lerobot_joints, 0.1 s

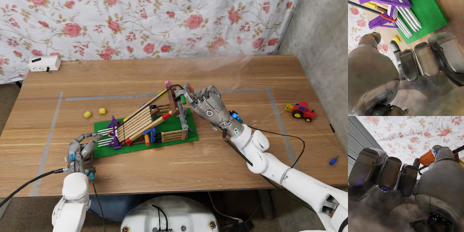R joints -38 -54 -54 -94 -90 -37 -48, 587 -106 254, 97 23 -4, 9 -53 -84, 30, tips -45 -146 239, -44 -186 241, -19 -148 138, 2 -149 134, 22 -157 126. L joints 82 10 -2 -121 -2 32 15, 516 271 79, 67 -64 -37, 39 73 -56, 22, tips -70 153 225, -69 183 225, -35 155 127, -17 158 124, 2 165 116. Camera 33 -8 896, 56 -3 -83, -6 -100 0
{"right_j1.pos": -38.3, "right_j2.pos": -54.5, "right_j3.pos": -53.7, "right_j4.pos": -93.6, "right_j5.pos": -89.9, "right_j6.pos": -36.6, "right_j7.pos": -48.2, "right_grip.pos": 31, "right_thumb_x.pos": -44.8, "right_thumb_y.pos": -145.7, "right_thumb_z.pos": 239.4, "right_index_x.pos": -43.6, "right_index_y.pos": -186.4, "right_index_z.pos": 240.9, "right_middle_x.pos": -18.6, "right_middle_y.pos": -147.5, "right_middle_z.pos": 138.3, "right_ring_x.pos": 2.3, "right_ring_y.pos": -149.2, "right_ring_z.pos": 133.8, "right_little_x.pos": 22.3, "right_little_y.pos": -156.6, "right_little_z.pos": 126.1, "left_j1.pos": 82.2, "left_j2.pos": 10.3, "left_j3.pos": -2.2, "left_j4.pos": -121.3, "left_j5.pos": -1.5, "left_j6.pos": 31.6, "left_j7.pos": 14.6, "left_grip.pos": 23, "left_thumb_x.pos": -70.4, "left_thumb_y.pos": 152.9, "left_thumb_z.pos": 224.7, "left_index_x.pos": -69.4, "left_index_y.pos": 182.7, "left_index_z.pos": 225.0, "left_middle_x.pos": -35.1, "left_middle_y.pos": 155.0, "left_middle_z.pos": 127.3, "left_ring_x.pos": -16.7, "left_ring_y.pos": 158.2, "left_ring_z.pos": 123.7, "left_little_x.pos": 1.6, "left_little_y.pos": 164.7, "left_little_z.pos": 116.3}

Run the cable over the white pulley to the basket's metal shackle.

{"right_j1.pos": -38.6, "right_j2.pos": -52.6, "right_j3.pos": -53.6, "right_j4.pos": -90.2, "right_j5.pos": -88.0, "right_j6.pos": -37.0, "right_j7.pos": -51.8, "right_grip.pos": 0, "right_thumb_x.pos": -44.8, "right_thumb_y.pos": -145.7, "right_thumb_z.pos": 239.5, "right_index_x.pos": -43.5, "right_index_y.pos": -186.3, "right_index_z.pos": 240.9, "right_middle_x.pos": -18.6, "right_middle_y.pos": -147.4, "right_middle_z.pos": 138.3, "right_ring_x.pos": 2.2, "right_ring_y.pos": -149.3, "right_ring_z.pos": 133.6, "right_little_x.pos": 22.3, "right_little_y.pos": -156.7, "right_little_z.pos": 125.9, "left_j1.pos": 82.2, "left_j2.pos": 10.3, "left_j3.pos": -2.2, "left_j4.pos": -121.3, "left_j5.pos": -1.5, "left_j6.pos": 31.6, "left_j7.pos": 14.6, "left_grip.pos": 25, "left_thumb_x.pos": -70.4, "left_thumb_y.pos": 153.0, "left_thumb_z.pos": 224.7, "left_index_x.pos": -69.3, "left_index_y.pos": 182.5, "left_index_z.pos": 224.9, "left_middle_x.pos": -35.1, "left_middle_y.pos": 155.0, "left_middle_z.pos": 127.3, "left_ring_x.pos": -16.7, "left_ring_y.pos": 158.2, "left_ring_z.pos": 123.7, "left_little_x.pos": 1.6, "left_little_y.pos": 164.7, "left_little_z.pos": 116.3}
